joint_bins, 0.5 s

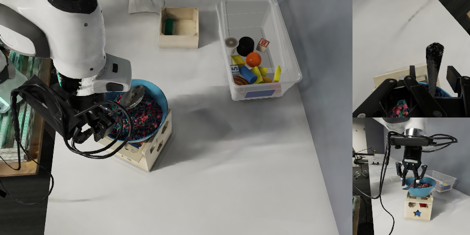R joints -7 -14 -27 -128 -19 113 -70, 360 -316 218, -14 -14 -98, -71 70 0, 49. Camera 530 -640 884, 3 46 -89, 100 -7 0

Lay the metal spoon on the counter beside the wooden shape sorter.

128 128 128 128 128 128 128 147
